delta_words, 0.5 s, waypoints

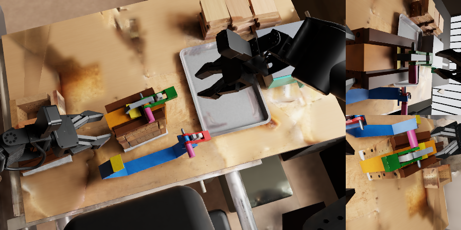R 74 749 323, -73 68 -9, -8 4 100, 44. L -175 788 225, 80 49 35, 40 0 -92, 49. Camera 932, 0 95 31, 100 0 0

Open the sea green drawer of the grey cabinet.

R right 120 down 37 away 15 tipnear 4 cw 30 tipright 7 open 1 L right 0 tipaway 0 open 1
